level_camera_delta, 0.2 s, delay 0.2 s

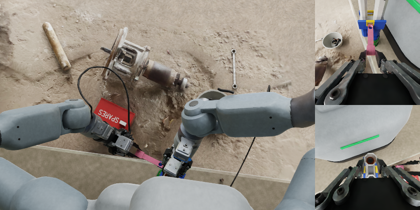R 37 1214 18, -26 81 -52, -89 0 46, 34. L -69 1279 101, 61 73 -32, -45 -2 -89, 24. Camera 1551, 0 98 21, 100 0 0

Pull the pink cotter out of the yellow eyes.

R500500500500500500466 L491503508500500500476
